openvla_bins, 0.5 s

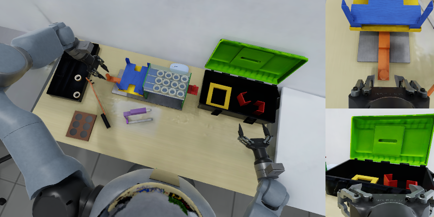R 403 68 852, -2 -84 55, 100 -2 1, 103. L -303 -179 992, 34 37 87, -25 92 -30, 45. Camera 948, 0 -31 -95

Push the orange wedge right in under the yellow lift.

128 128 128 128 128 128 255 130 130 133 128 128 128 112
